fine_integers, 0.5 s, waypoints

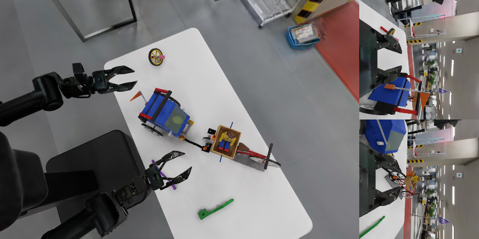R 481 -166 189, 99 4 -15, 5 -100 3, 53. L 423 252 192, 98 -16 -14, -16 -99 0, 47. Camera 449 -166 899, 10 22 -97, 91 -42 0
48059,-16590,18857,-23754,-828,-20402,5326,42341,25231,19246,22925,-1871,19877,4678

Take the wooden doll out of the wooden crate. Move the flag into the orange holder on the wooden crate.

51198,-9855,24828,-24851,-181,-19094,5224,39596,17365,21515,23110,-4809,17090,2977
